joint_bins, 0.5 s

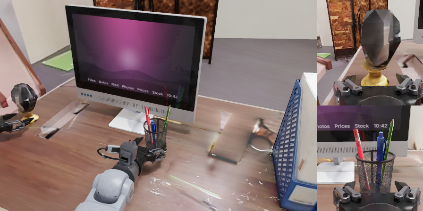R joints -63 65 9 100 24 -13 5, 585 -140 38, 94 25 -25, 26 -97 0, 89. L joints 58 -17 41 -117 -47 -38 -71, 392 385 32, 93 28 -25, 29 -96 0, 89. Camera 53 -554 637, 67 50 -55, 59 -80 0

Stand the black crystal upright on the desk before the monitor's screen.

100 115 138 160 132 126 133 255 128 118 105 147 107 139 155 255
